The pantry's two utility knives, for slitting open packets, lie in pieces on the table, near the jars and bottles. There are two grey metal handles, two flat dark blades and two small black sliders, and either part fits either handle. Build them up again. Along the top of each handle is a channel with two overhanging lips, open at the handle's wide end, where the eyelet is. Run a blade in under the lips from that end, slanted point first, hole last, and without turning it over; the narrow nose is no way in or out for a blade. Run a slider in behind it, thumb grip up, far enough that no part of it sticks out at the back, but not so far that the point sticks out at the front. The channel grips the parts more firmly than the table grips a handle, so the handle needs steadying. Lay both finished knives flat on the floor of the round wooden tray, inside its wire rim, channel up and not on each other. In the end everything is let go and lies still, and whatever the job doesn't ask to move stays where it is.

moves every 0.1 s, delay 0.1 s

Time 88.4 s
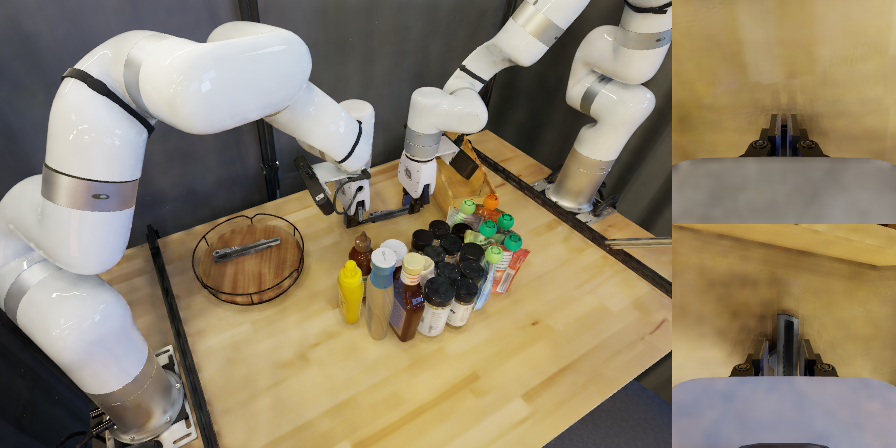C544 R549671439500600500463500593025e625535441 L510669424499600500536500407006e451546357

L513500505
L511500505
L509500504
L508500503
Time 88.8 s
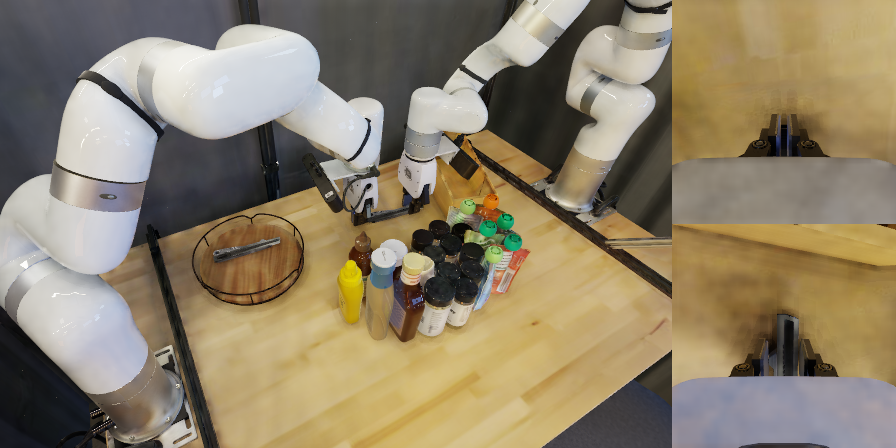C544 R549671439500600500463500593025e625535441 L515669425499600500536500407006e453548358

L508500503
L508500504
L507500503
L506499503
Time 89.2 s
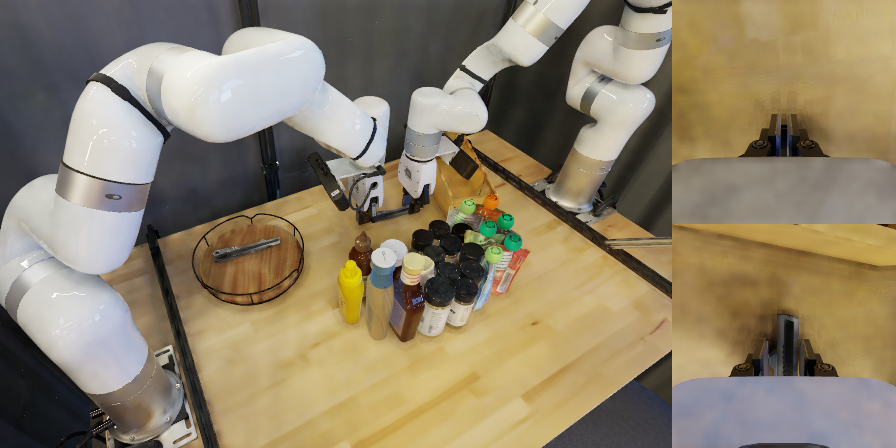C544 R549671439500600500463500593025e625535441 L518669426499600500536500407006e455550359

L506500503
L506500503
L506500502
L505500502
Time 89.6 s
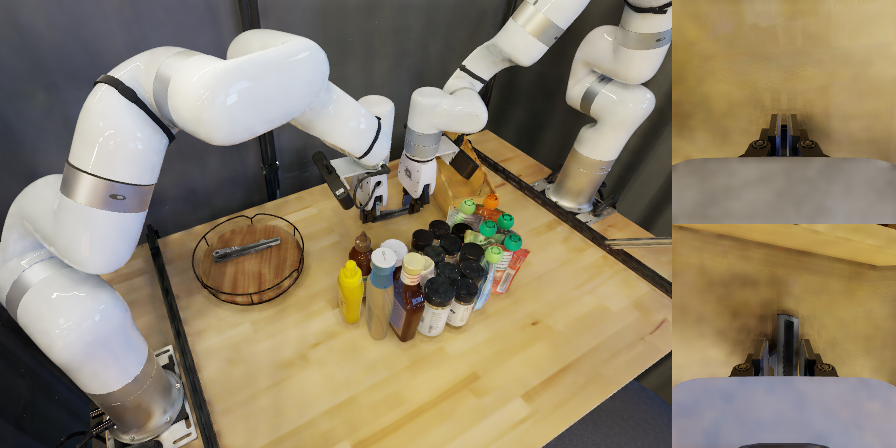C544 R549671439500600500463500593025e625535441 L520669427499600500536500407006e456551360

L505500503
L505500502
L504500502
L503500502
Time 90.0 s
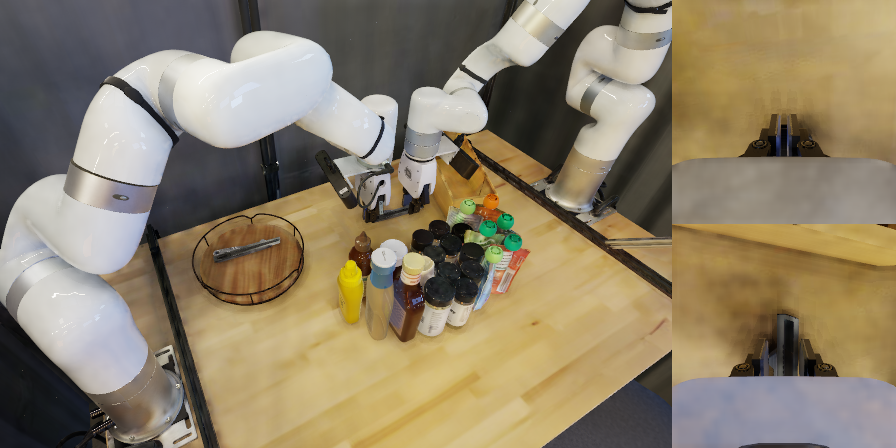C544 R549671439500600500463500593025e625535441 L521669428499600500536500407006e457552360

L504500502
L504499502
L503499502
L503500501
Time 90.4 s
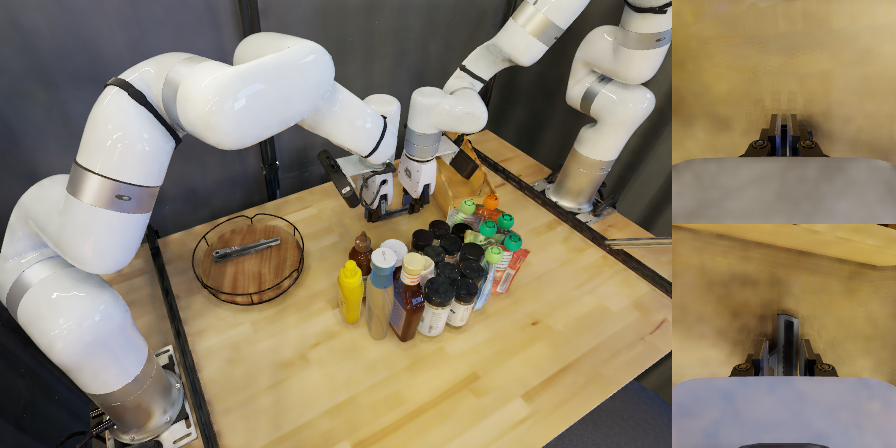C544 R549671439500600500463500593025e625535441 L523669428499600500536500407006e457553361

L504500501
L504500502
L504500502
L504500502
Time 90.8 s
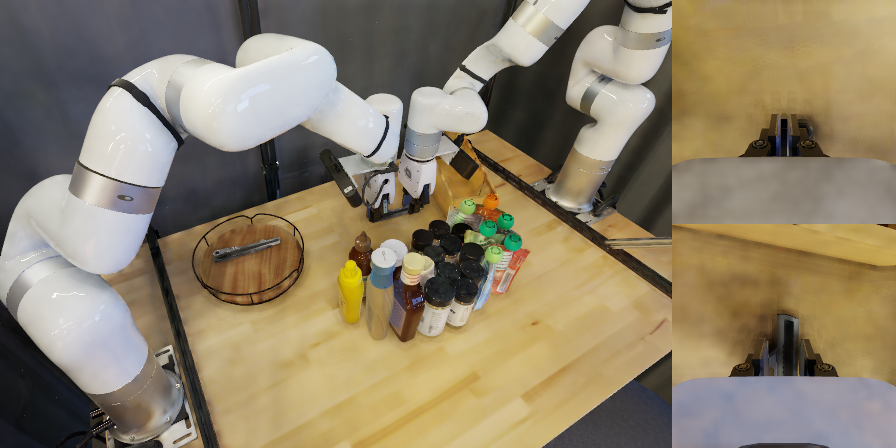C544 R549671439500600500463500593025e625535441 L524669429499600500536500407006e458554361

L503500501
hold
hold
hold
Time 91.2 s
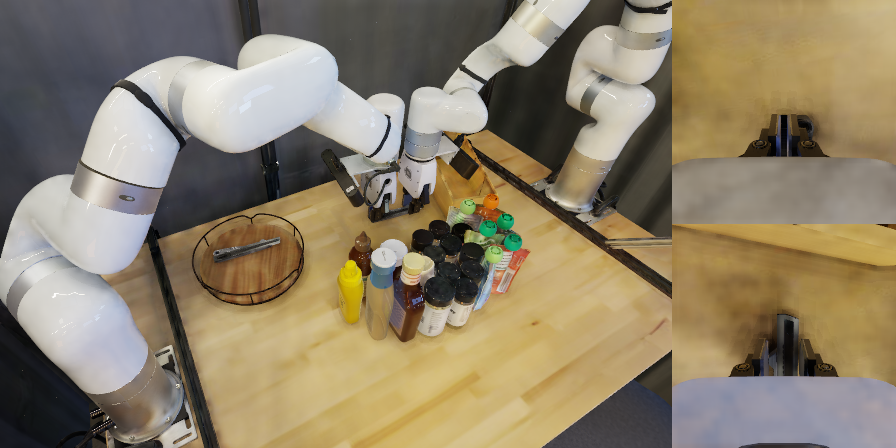C544 R549671439500600500463500593025e625535441 L525669429499600500536500407005e458554361

hold
R500500500500500500520 L500500500500500500540
R500500500500500500520 L500500500500500500540
R500500500500500500517 L500500500500500500540
R500500500500500500506 L500500500500500500522
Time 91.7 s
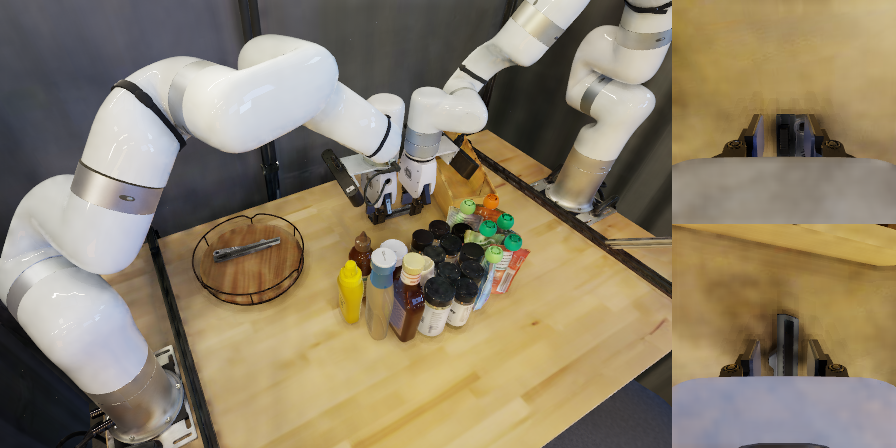C544 R549671439500600500463500593042e625535441 L525669429499600500536500407045e458554361

L500500500500500500510
hold
hold
hold
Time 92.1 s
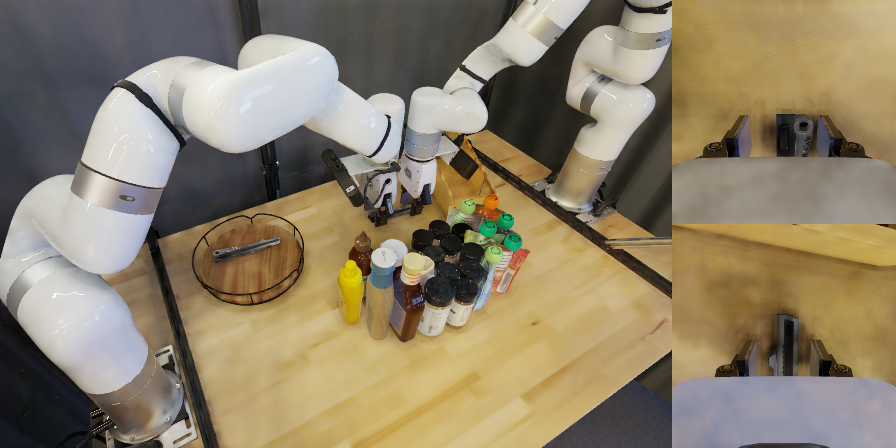C544 R549671439500600500463500593043e627534442 L525669429499600500536500407055e458554361

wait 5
R502495500e504498503
R506480499498500499500e517491511
R512460501496500499500e535485520
R516443505495500501500e553482524
R522435510497499502500e565485523
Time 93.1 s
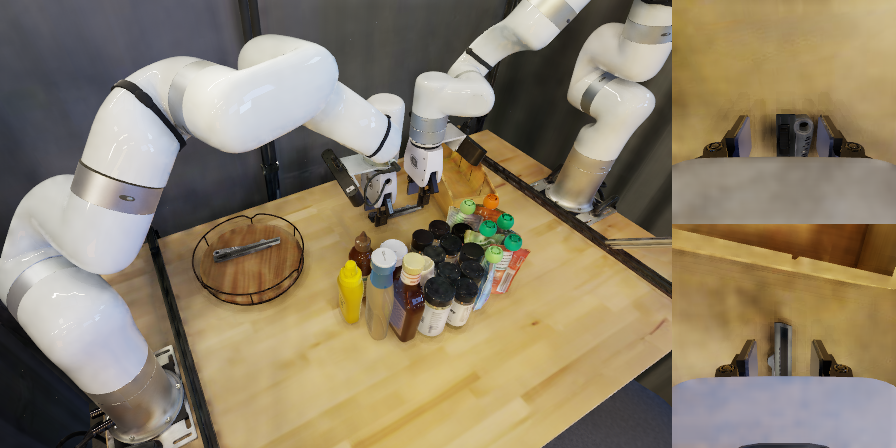C544 R555657441502600496463505593043e639531447 L525669429499600500536500407055e458554361

R526435515500499502500e569491516
R526442519503500503500e565497509
R523455519504500503500e554502503
R516473511503500502500e534503500
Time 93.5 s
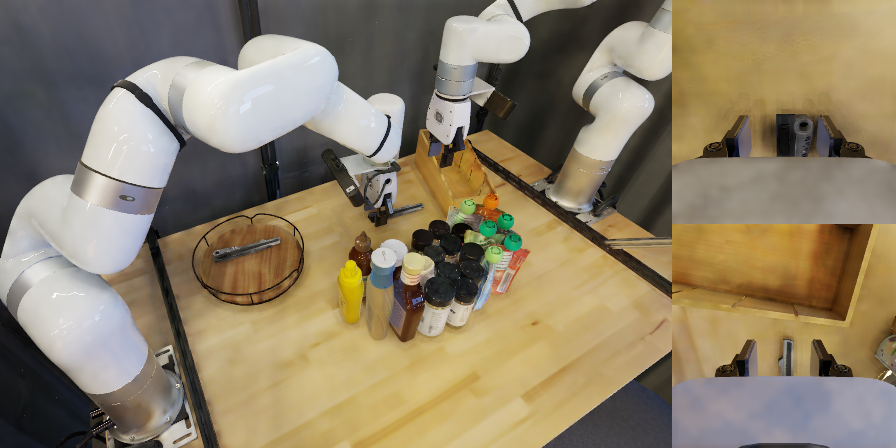C544 R566635449501600499463501593043e660528452 L525669429499600500536500407055e458554361

R506489504e514502500
R501498500
hold
hold
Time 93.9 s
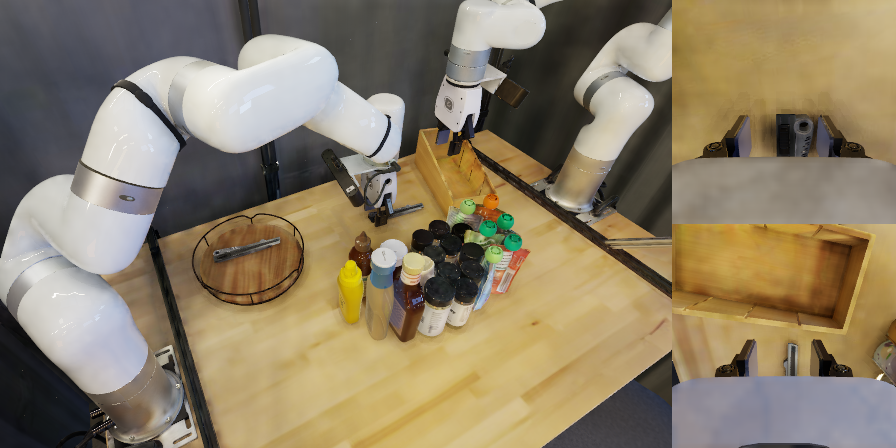C544 R567632450500600500463499593043e667529452 L525669429499600500536500407055e459555362

hold
L504500502e502503502
L514501507e507512505
L526502512e514522509
L533504515e518530511
L533505515e519532510
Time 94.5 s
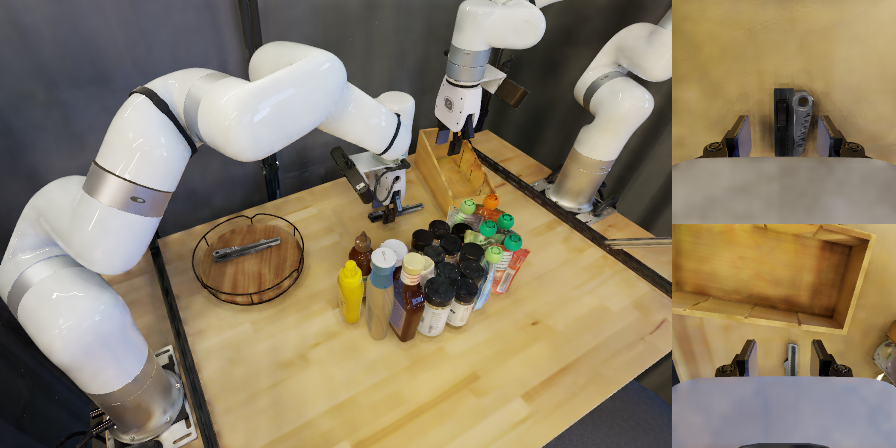C544 R567632450500600500463499593043e667529452 L533670433499600500536500407055e463561364

L528505512e516529507
L518504508e510520505
L507502504e504509502
hold
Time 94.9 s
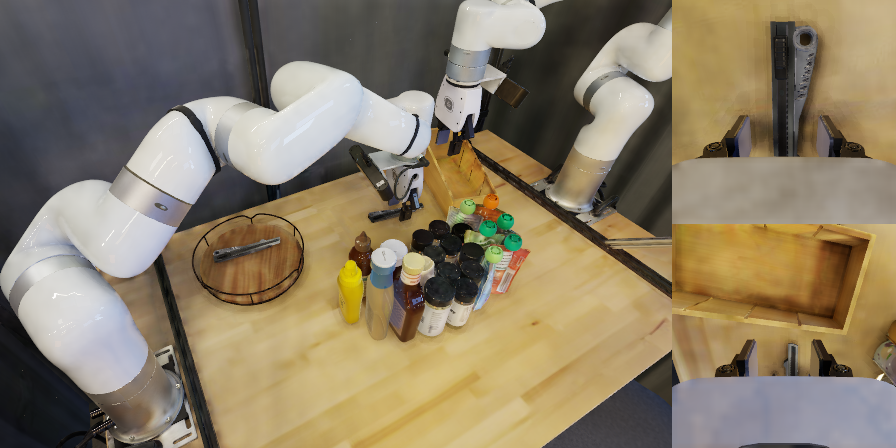C544 R567632450500600500463499593043e667529452 L541671436499600500536500407055e467570366

hold
hold
hold
L500500501500500500460
L500500501500500500460
